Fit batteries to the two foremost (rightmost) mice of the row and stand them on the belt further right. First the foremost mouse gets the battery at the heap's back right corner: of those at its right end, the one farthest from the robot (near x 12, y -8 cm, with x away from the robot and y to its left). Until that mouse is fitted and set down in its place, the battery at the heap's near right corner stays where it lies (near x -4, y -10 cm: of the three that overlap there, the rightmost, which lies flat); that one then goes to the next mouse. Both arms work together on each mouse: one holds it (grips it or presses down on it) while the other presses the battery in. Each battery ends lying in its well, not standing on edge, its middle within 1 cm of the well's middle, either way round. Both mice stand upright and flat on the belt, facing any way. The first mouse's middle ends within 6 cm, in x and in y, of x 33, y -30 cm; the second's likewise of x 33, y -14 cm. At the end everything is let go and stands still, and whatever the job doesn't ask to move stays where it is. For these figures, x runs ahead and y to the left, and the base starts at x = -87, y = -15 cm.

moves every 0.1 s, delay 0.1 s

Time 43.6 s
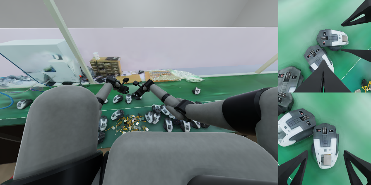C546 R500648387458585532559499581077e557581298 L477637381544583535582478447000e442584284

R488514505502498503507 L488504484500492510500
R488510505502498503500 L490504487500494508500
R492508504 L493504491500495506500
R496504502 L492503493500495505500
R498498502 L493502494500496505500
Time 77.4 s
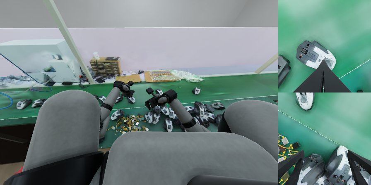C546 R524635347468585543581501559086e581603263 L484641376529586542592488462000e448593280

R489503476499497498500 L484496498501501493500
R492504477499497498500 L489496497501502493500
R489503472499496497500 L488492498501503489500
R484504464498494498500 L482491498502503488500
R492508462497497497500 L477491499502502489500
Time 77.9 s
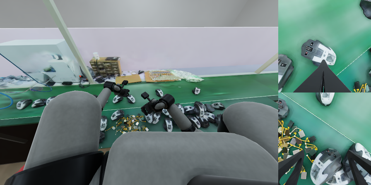C546 R515635334465585539575501566086e580604259 L477638375546579542586473458000e440590276

R500509462496501494500 L482493496501502488500
R501511462494502494500 L482493497501502489500
R499507475496500497500 L488496499501501494500
R502504482498501498500 L495499499
R505505482498501497500
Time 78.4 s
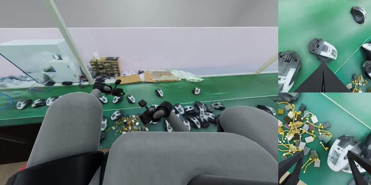C546 R513638321470589534575500566086e578607251 L469634374558571541580461455000e433587273

R504508477496501496500e499492482 Le500489500
R505506480496501496500 L500498501
R505504484497501497500 L501497500
R504504486497500497500 L500498502
R503503488497500498500
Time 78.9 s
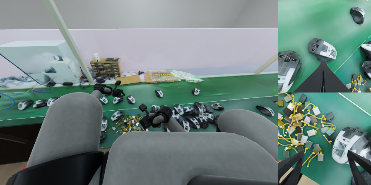C546 R517639314473591532576500565086e581604245 L471633373558570542580460455000e436583271

R503501489
R504504488498500498500
R504505488498500497500
R502502491
R502500494
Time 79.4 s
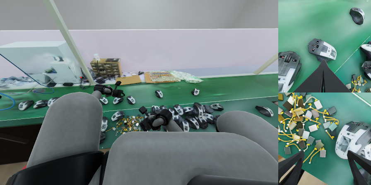C546 R517642310474592530577500564086e580604242 L471634373558570542580460456000e436583271

R502500496
R502500496
R502500496
R502500496
R502500497
R501499498
hold
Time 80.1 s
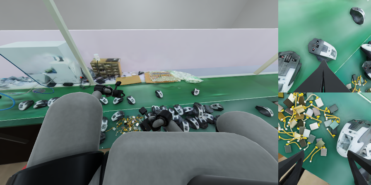C546 R518642309475592529576500564086e581604241 L471635373558570542580460456000e436583271

hold
hold
R502505496500501500460
R505510492499503499460
R506514490499504499460
R505514491499504500479
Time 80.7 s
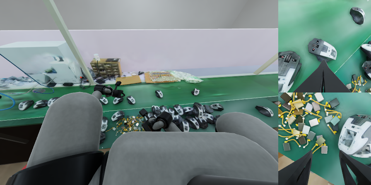C546 R519645306477593529577500563045e581604239 L471635373558570542580460456000e436583271

R506518494499503499500
R506520495e496500488
R504517497499501498500e493501489
R498513495497500501500
R497511499498500501500
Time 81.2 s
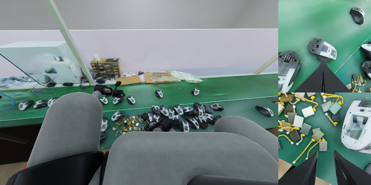C546 R522653303481594528580498560031e581604232 L471635373558570542580460456000e436583271

R497509501499500501500
R498508502499501500500
R498506503e492501498
R498506504
R496506501498500502500
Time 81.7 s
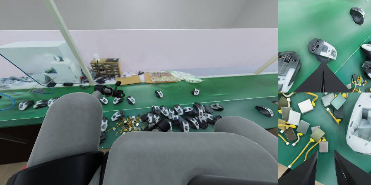C546 R523658303483595527580498560031e580604232 L471635373558570542580460456000e436583271

R497506500
R497502502
R497500502
R496500502
R497500502
R497499503
R497499503
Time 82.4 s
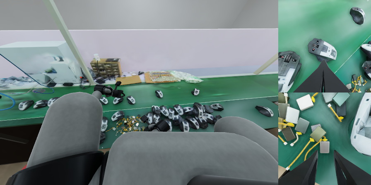C546 R522660302482595525580499561031e579605232 L471635373558570542580460456000e436583271

R497499502
R498499502
R499499501
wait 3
R499499502
R498500504500501499500
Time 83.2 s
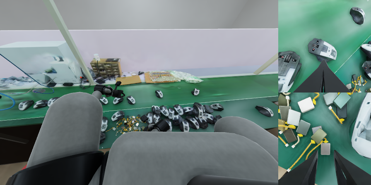C546 R522660303481595525580500560031e579605232 L471635373558570542580460456000e436583271

R499501503
R501503501
R502504499
R502505500
R502505500
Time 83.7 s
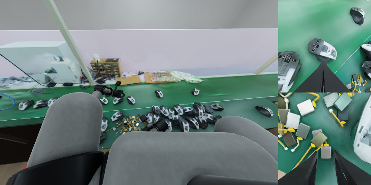C546 R521661303481595525580500560031e578605233 L471635373558570542580460456000e436583271

R502506499
R500500500500500500500
hold
R501500499
R501499499
R502498499
R502498498
R502499498
R502499498
R502499498500500499479
R502499498500500499479
